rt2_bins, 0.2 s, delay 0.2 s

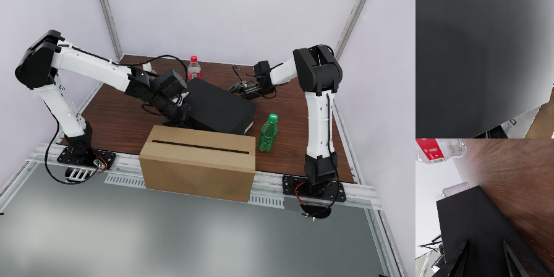R 339 -76 66, -17 90 -39, -24 -43 -87, 55. L 131 43 95, 15 -55 -82, -19 -83 52, 0. Camera -463 -105 705, 67 9 -74, 15 -99 1

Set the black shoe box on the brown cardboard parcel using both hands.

0 115 133 132 136 139 141 106 132 127 132 124 125 134 255
